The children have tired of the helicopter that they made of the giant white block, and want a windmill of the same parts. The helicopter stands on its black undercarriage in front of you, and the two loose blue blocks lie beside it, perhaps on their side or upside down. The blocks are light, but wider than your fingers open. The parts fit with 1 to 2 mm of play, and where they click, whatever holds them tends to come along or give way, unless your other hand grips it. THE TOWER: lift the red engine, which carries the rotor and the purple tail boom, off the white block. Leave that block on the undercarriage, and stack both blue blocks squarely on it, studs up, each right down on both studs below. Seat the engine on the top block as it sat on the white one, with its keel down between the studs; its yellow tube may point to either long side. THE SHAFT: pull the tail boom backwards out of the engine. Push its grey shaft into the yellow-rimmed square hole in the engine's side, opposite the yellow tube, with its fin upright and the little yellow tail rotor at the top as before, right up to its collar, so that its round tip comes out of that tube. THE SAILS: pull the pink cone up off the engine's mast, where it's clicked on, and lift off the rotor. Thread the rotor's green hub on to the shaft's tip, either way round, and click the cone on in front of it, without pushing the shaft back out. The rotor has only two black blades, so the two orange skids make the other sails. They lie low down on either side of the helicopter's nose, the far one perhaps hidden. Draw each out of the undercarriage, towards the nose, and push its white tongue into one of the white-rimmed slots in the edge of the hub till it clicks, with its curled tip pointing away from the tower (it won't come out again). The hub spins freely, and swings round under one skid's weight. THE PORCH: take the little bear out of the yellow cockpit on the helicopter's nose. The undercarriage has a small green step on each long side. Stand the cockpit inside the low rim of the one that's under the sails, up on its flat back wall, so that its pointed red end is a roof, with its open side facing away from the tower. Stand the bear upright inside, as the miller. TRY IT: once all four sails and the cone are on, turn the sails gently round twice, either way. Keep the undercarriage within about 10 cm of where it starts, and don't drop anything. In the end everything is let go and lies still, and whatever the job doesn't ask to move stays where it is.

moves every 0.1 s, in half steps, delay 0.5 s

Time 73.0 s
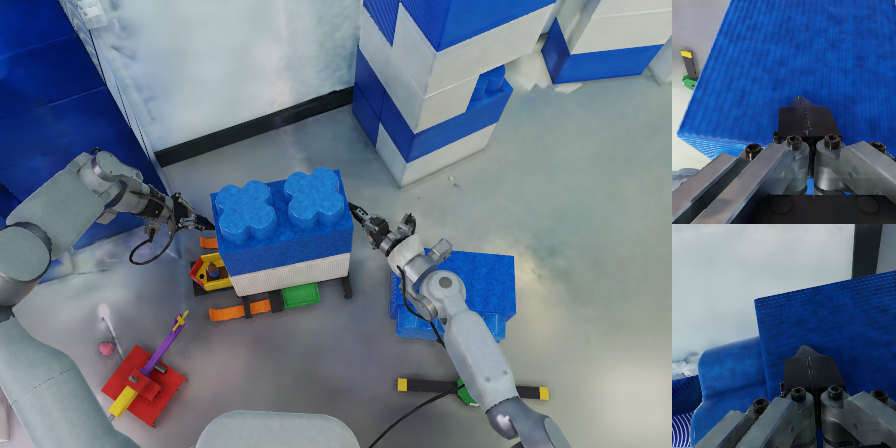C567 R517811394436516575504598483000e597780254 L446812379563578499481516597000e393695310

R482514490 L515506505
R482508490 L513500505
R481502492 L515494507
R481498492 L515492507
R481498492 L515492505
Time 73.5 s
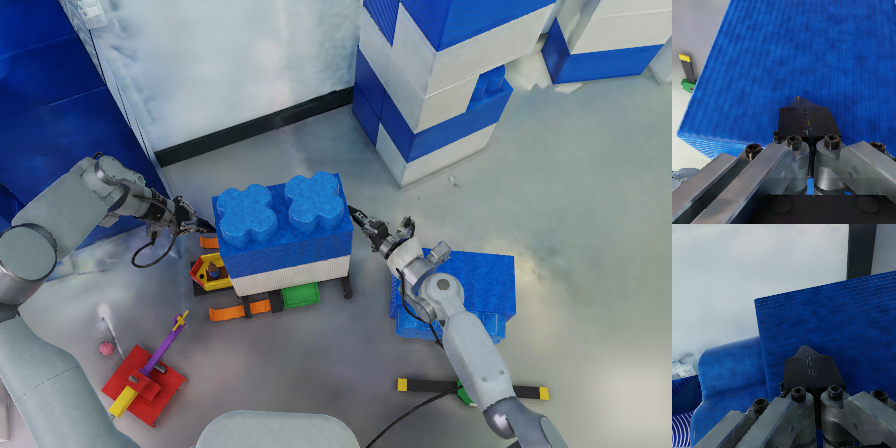C567 R517815394436516575504598483000e596780255 L446816379563578499481516597000e394697311

R481498492 L515492505
R481498492 L515492505
R482498490 L515492505
R481498492 L516492503
R481498492 L516492503
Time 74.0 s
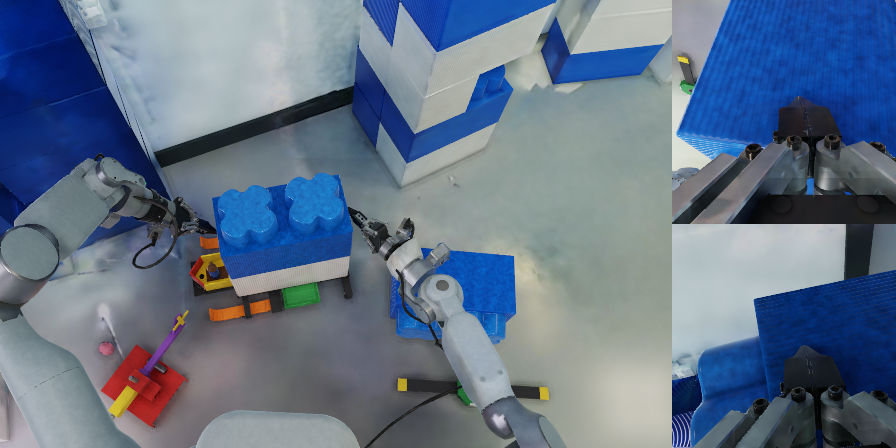C567 R517816393435516575504598483000e596781255 L446816379563578500481516597000e394698311

R481498492 L516492503
R481498492 L516492503
R481498492 L516492503
R482498490 L516492503
R485500493500494500500 L513494505501498496500
R489500496500494500500 L511498504
R496500499 L506500501
R502498502500496498500 L500500500501498496500
R513498505 L488498497
R523498507 L477500495
R543492511 L459494491
R556484514e529474506 L445486490
R544480516500498490500e534468513 L460482467506496501500
R516486510498494479500 L484480441510490502500
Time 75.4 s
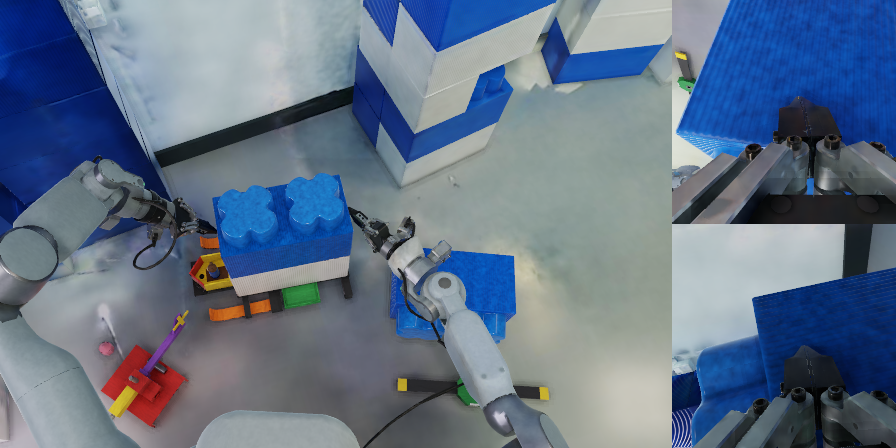C567 R517816393433516573505598483000e597779256 L445816379565576501480516597000e392698310

R499488504498494483500 L503486437504494499500
R501486504499492484500 L510486433507494497500
R505490503499492477500 L507484432510490500500
R507486506497492475500 L508482414509488498500e451458422
R503486505499494485500e520470521 L510488443505494497500
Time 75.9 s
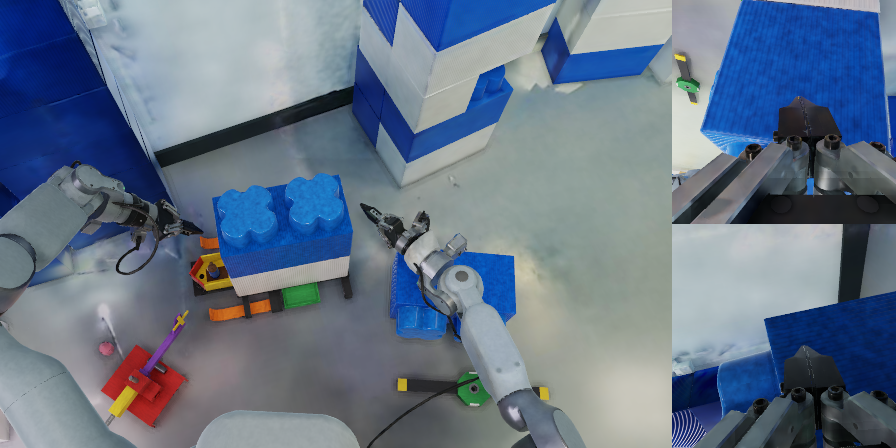C567 R525814395432522571512598481000e602775258 L437812374564576507476511596000e385694303

R505488505501494486500e522468521 L508490442507494497500
R508496502499492477500 L507488438512488501500
R508490502499490475500 L514486417511486496500
R505488503501494486500 L515490442505494497500
R510494502501494484500 L514492446507490497500
